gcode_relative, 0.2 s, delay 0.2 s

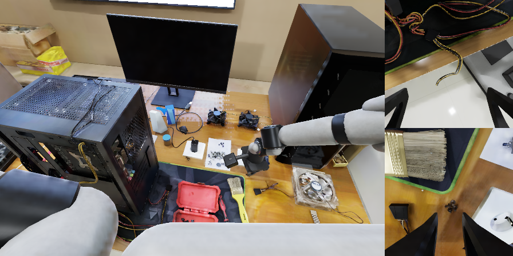R 457 -159 43, 1 -1 -100, 98 17 1, 28. L 183 398 91, 42 -29 -86, -57 -82 0, 89. Base. Camera 64 57 678, 70 0 -72, 1 -100 0

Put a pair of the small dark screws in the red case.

T1 G91 G1 X3.6 Y-5.2 Z-1.5 A0.0 B0.0 C0.0 S28.1
T2 G91 G1 X0.0 Y0.0 Z0.0 A0.0 B0.0 C0.0 S90.0
